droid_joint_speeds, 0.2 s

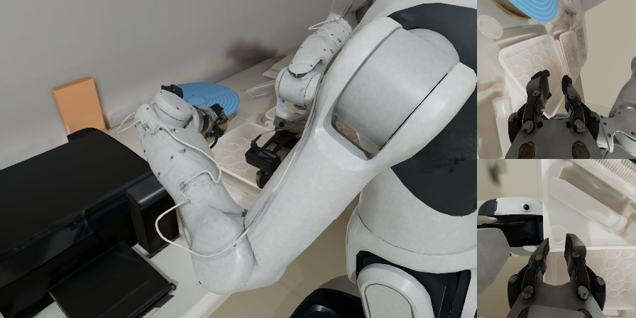R joints 0 -72 -21 -112 -13 9 50, 246 81 110, -1 42 -91, 100 -1 -1, 29. L joints 60 -66 -67 -94 4 4 -66, 441 35 201, 20 -86 -46, -33 -50 80, 22. Camera -93 616 664, 51 -62 -59, -78 -63 0

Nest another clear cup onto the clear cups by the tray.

[-0.07, 0.77, 0.04, -0.35, -0.24, -0.40, -0.66, 0.81, -0.05, 0.10, 0.10, 0.00, -0.11, 0.01, 0.10, 0.81]
